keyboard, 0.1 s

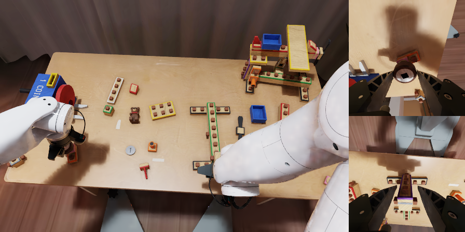R 142 733 196, 2 96 27, -100 2 -1, 49. L -384 767 290, -26 97 3, -14 -1 -99, 51. Camera 829, 0 88 47, 100 0 0

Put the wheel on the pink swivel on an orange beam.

L> x40
